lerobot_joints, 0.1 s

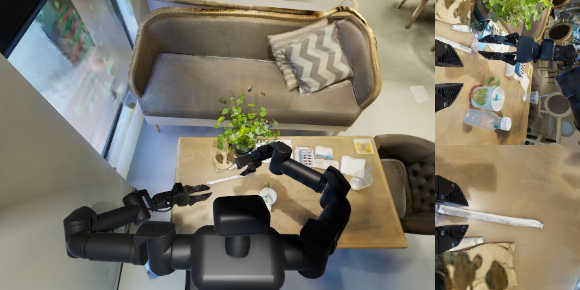R joints -59 -38 79 -91 0 20 60, 457 -47 92, -3 39 -92, 90 40 14, 28. L joints -46 85 -94 -123 43 -17 -14, 298 116 201, 32 -87 -37, -94 -34 0, 24. Camera -82 37 1398, 47 3 -88, 3 -100 -2
{"right_j1.pos": -58.9, "right_j2.pos": -38.3, "right_j3.pos": 79.0, "right_j4.pos": -91.1, "right_j5.pos": -0.5, "right_j6.pos": 19.6, "right_j7.pos": 60.3, "right_grip.pos": 26, "left_j1.pos": -45.9, "left_j2.pos": 85.0, "left_j3.pos": -94.4, "left_j4.pos": -123.3, "left_j5.pos": 42.7, "left_j6.pos": -17.0, "left_j7.pos": -14.1, "left_grip.pos": 22}

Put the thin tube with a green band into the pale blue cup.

{"right_j1.pos": -64.3, "right_j2.pos": -21.9, "right_j3.pos": 87.2, "right_j4.pos": -78.3, "right_j5.pos": 8.5, "right_j6.pos": 24.6, "right_j7.pos": 64.1, "right_grip.pos": 25, "left_j1.pos": -45.9, "left_j2.pos": 85.0, "left_j3.pos": -94.4, "left_j4.pos": -123.3, "left_j5.pos": 42.7, "left_j6.pos": -17.0, "left_j7.pos": -14.1, "left_grip.pos": 24}
